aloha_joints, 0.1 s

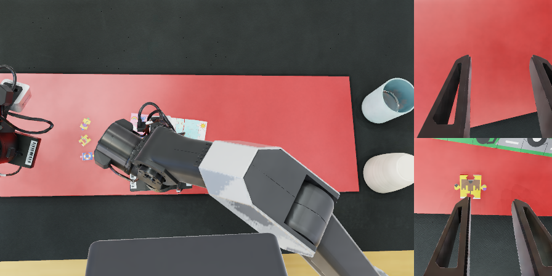R joints 58 135 -96 44 -11 57, 231 12 40, 2 1 -100, 1 -100 -1, 30. L joints -14 102 -45 8 1 5, 303 255 80, 24 -8 -97, -31 -95 0, 39. Camera 150 -3 852, 19 -9 -98, -4 -100 8
[-0.238, 1.772, -0.778, 0.134, 0.022, 0.091, 0.41, 1.010, 2.361, -1.667, 0.769, -0.192, 0.987, 0.31]

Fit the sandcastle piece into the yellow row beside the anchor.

[-0.423, 1.851, -0.847, 0.201, 0.035, 0.214, 0.42, 0.910, 2.178, -1.339, 0.581, -0.222, 0.865, 0.31]
